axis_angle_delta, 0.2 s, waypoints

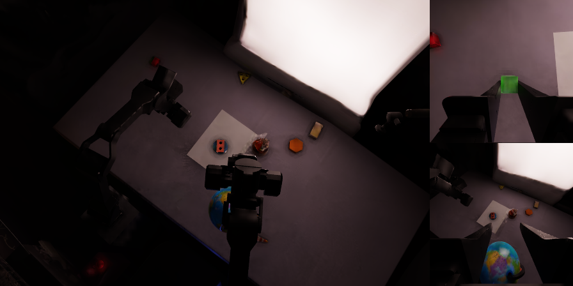R 343 -13 307, 55 38 -74, 57 -82 0, 50. L 404 332 58, 33 0 -94, -1 -100 0, 23. Camera 118 -104 1297, 22 18 -96, 65 -76 0

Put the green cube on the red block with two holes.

right position: 0.0 0.0 0.0; rotation: -0.53 -0.52 -0.67 0.1; gripper: 5.0
left position: -0.8 -0.2 1.3; gripper: 0.0
